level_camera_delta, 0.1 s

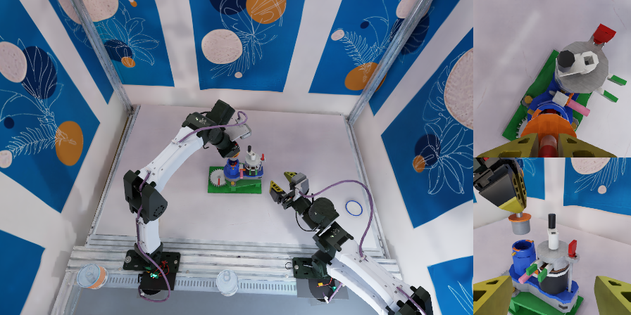R 169 748 396, -56 2 83, 83 1 56, 55. L 7 744 522, 43 86 25, 50 0 -86, 12. Camera 991, 2 84 55, 100 -3 0

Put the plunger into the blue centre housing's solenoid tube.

R500500500500500500501 L499517501499499500488
